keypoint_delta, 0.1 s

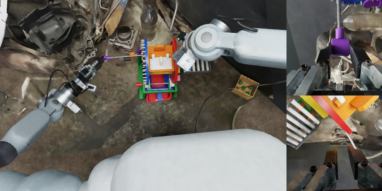R 156 828 398, -5 89 45, -80 -31 52, 17. L -173 918 361, 67 0 74, 0 100 1, 26. Camera 1194, 0 98 22, 100 0 0

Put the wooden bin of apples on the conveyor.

R503499502503503497497499503 L500500500500474499500526500
